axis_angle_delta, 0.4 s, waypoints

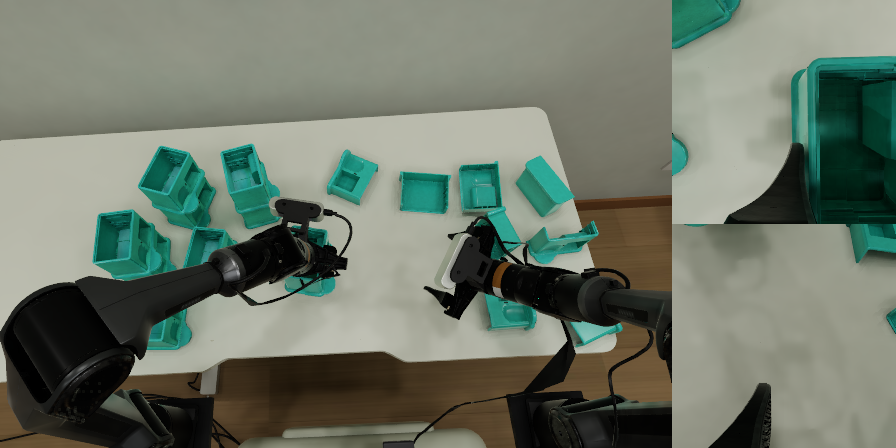R 259 -158 130, 44 55 -71, 87 -46 19, 98. L 278 90 131, 30 -6 -95, -18 -98 0, 69. Camera 25 8 852, 40 3 -91, -1 -100 -4

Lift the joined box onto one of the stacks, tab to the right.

right position: -2.1 -10.5 -1.1; rotation: -0.27 0.37 -0.89 45.6; gripper: 9.9
left position: -4.7 12.4 5.0; rotation: 0.03 0.07 -1.00 12.5; gripper: 6.6
